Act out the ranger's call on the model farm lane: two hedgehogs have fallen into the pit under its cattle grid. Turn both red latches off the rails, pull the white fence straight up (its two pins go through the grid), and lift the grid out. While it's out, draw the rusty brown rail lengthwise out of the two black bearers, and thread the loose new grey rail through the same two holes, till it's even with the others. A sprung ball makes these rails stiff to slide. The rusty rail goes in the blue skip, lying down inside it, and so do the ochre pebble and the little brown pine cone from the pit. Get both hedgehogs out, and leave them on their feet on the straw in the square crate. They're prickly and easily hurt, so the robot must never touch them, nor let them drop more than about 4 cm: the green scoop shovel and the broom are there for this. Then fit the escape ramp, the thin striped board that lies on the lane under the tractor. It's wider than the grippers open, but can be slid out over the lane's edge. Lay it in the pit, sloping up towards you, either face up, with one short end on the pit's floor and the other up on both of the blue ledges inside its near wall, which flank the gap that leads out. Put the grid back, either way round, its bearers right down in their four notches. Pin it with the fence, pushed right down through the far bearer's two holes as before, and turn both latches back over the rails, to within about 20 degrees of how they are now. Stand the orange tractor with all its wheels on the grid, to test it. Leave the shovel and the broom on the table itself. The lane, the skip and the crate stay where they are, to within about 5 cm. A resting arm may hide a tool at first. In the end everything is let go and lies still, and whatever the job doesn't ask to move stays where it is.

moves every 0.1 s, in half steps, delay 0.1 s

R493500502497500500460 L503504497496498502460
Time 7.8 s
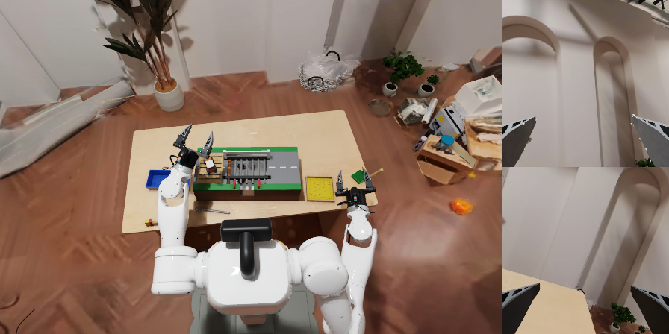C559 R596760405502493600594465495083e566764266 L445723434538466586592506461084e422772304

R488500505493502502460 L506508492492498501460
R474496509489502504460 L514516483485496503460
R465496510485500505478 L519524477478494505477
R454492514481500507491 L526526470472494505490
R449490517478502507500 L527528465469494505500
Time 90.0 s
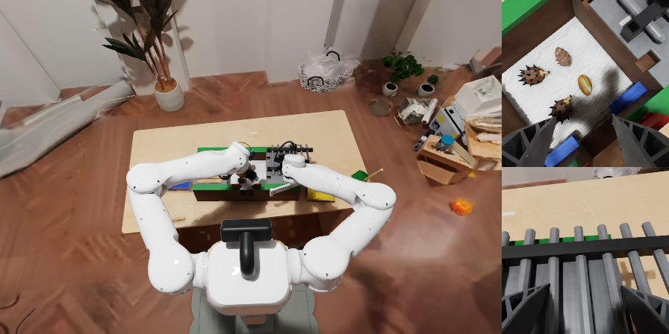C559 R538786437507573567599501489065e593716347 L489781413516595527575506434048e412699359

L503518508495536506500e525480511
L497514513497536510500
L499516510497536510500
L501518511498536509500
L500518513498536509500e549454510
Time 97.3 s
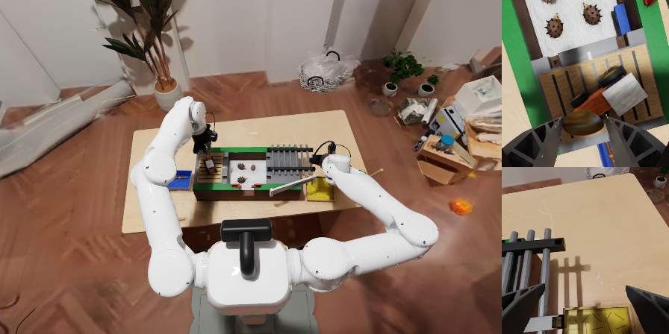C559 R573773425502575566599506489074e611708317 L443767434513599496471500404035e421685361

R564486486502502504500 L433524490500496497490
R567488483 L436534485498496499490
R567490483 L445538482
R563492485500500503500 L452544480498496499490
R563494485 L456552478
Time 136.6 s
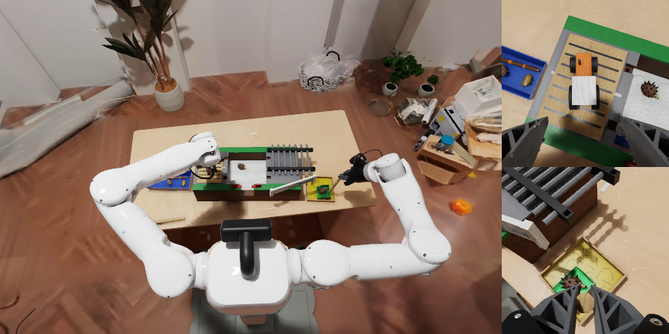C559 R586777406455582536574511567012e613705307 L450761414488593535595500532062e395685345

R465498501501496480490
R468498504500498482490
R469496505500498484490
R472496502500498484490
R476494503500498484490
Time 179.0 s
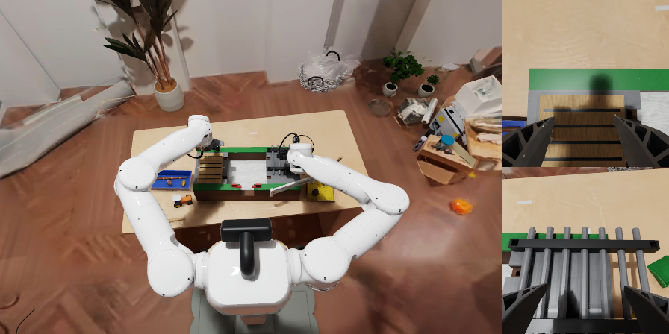C559 R538771429501582558600500498072e598709343 L446774442501595532600499499051e410687356

L498552543
L498548527499498502500
L500540516
L500528506
L498520499
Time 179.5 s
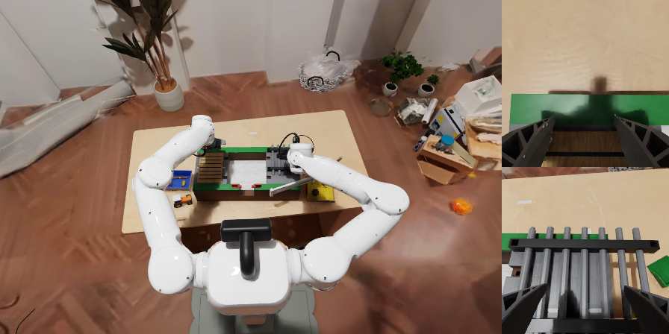C559 R538771429501582558600500498072e598709343 L446785450500595531600500500051e417695361

L496512489
L497508482
L496502468
L497500458
L497502448
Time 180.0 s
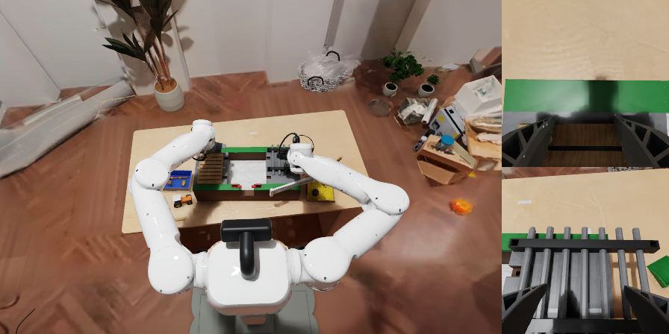C559 R538771429501582558600500498072e598709343 L446787445500595531600500500051e414695360

L497502442
L496502449
L498500459
L498502472
L497502482
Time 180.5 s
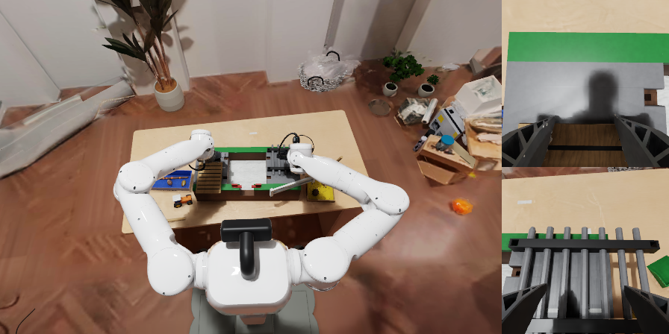C559 R538771429501582558600500498072e598709343 L446787434500595531600500500051e406691355

L495496493
L496488499
L495480496505504504500
L497474492506506508500
L498476480510510513500
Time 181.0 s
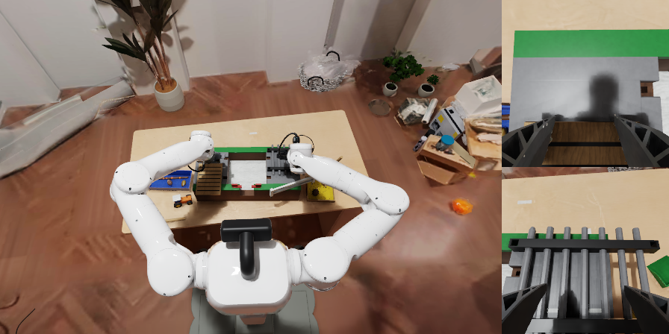C559 R538771429501582558600500498072e598709343 L446784432499594533600502498051e404689353

L498478475516516519500
L499488465517520520500e476492479
L498492462519520521500e476496482
L501494459520520523500
L502494457519522524500
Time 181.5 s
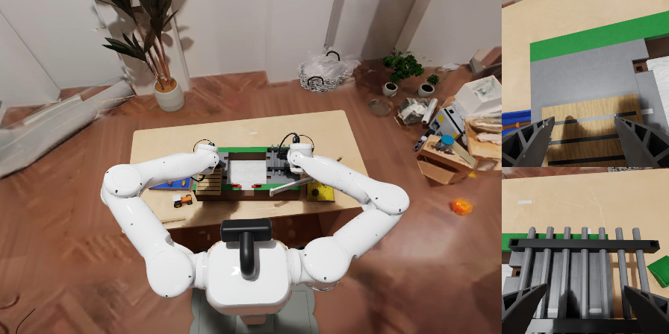C559 R538771429501582558600500498072e598709343 L445779426488586549597522485051e400686350

L501496456517522523500
L501494459519520524500
L499496457519520524500
L502498457519522524500
L501498456518522526500
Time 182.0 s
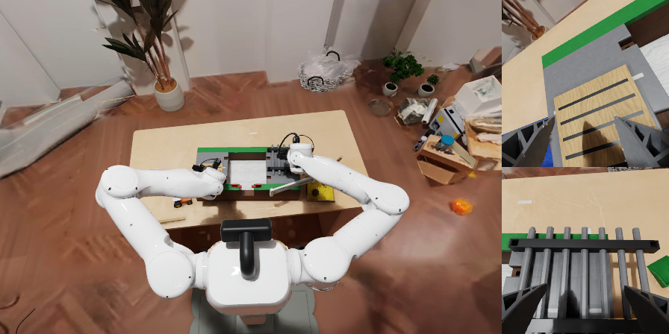C559 R538771429501582558600500498072e598709343 L445777417481571568585546475051e399684348

L502498457516522524500e502508504
L502496457517522523500e505510507
L501500456517520523500
L502502454516520524500
L502502454516522524500
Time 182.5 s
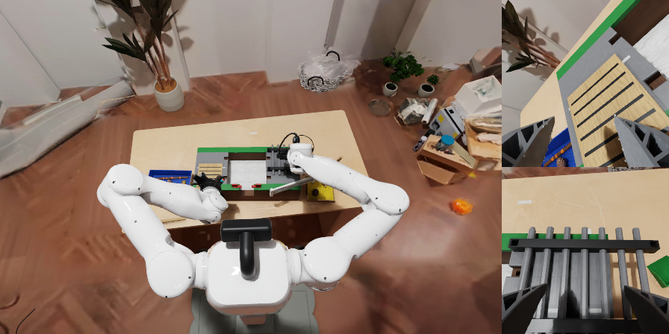C559 R538771429501582558600500498072e598709343 L445773408481552583567569472051e401685350

L501502456518522526500
L499502457512524523500
L501508472502516513500
L496504489
hold
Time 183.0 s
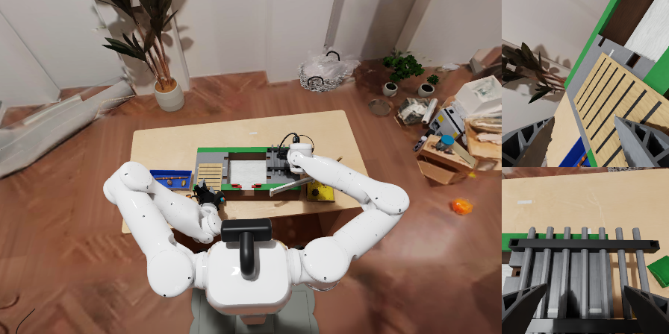C559 R538771429501582558600500498072e598709343 L445773400488540591549582471051e403689352

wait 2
L498502496502502501500
L500504494505502504500
L496508489506504508500
L494512482509504508500
L475524474506500508500
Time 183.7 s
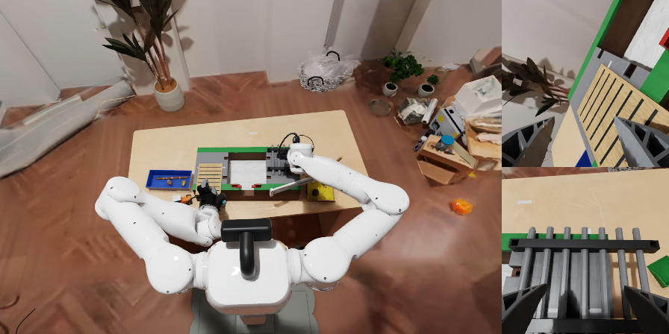C559 R538771429501582558600500498072e598709343 L448772399492534594543586472051e392701345

L491520474510508513500
L492518475511510515500e475554455
L491522474510508513500
L492520475511508515500
L494518476511512515500
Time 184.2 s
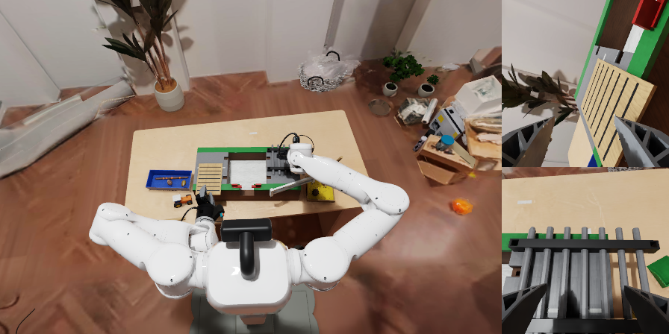C559 R538771429501582558600500498072e598709343 L446775393497522598530593480051e383717333

L491520477511510515500
L493518478511510518500e491522474
L494518476510510516500
L493516478511510515500
L495512485507506511500
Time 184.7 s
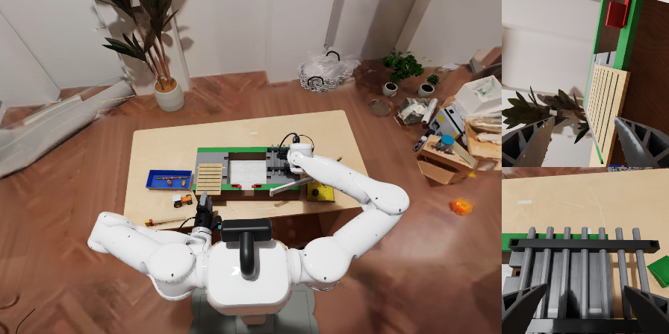C559 R538771429501582558600500498072e598709343 L446777388506510599515598489051e382722328

L493514486505504510500
L496508486508508509500e489514470
L493512486507506511500e489512467
L488512487507504511500
L493510486508506509500
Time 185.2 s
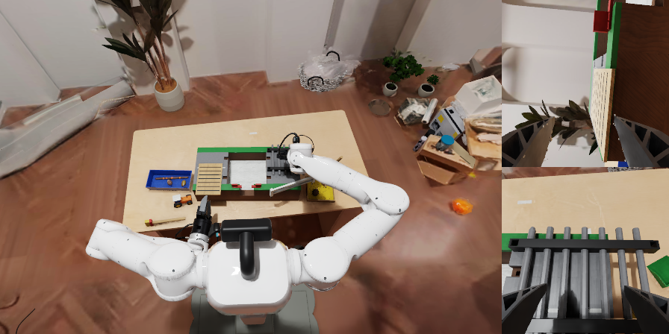C559 R538771429501582558600500498072e598709343 L446779384512503599506600496051e380725323

L493508489505504507500
L497508492503504505500e491508474
L500504494503504505500e490510468
L490506497
L494504498
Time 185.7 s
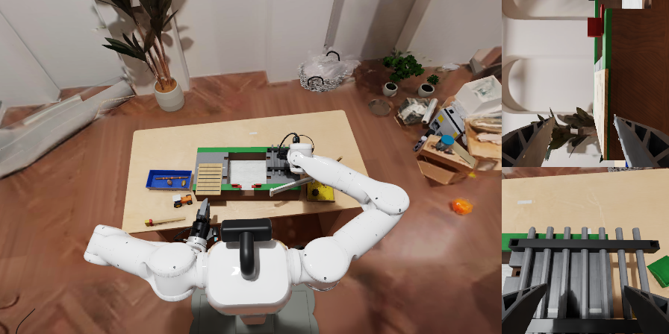C559 R538771429501582558600500498072e598709343 L446781382517500599501600500051e379726319

L496502499
hold
hold
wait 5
L501504508500500500472
L501510514500500500472
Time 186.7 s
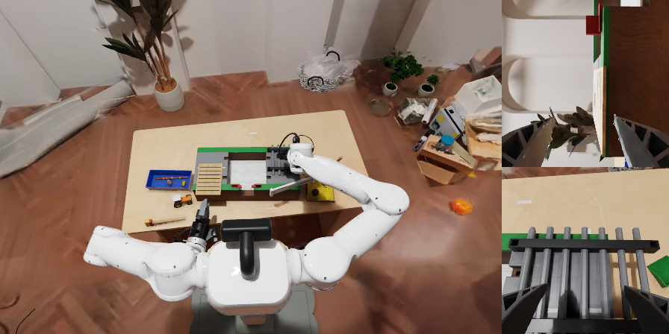C559 R538771429501582558600500498072e598709343 L445781382516500599500600500045e379727319

L506518526501500498484
L509524536e508522499
L509514523e502516488
L503510518
L503514524
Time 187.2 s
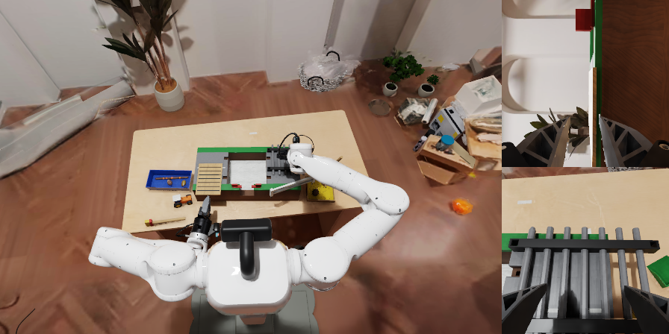C559 R538771429501582558600500498072e598709343 L446785388516499599500600501023e381730319

L508510528498502499500
L507506522
L506500518e501508493
L505500515e501510490
L500502513
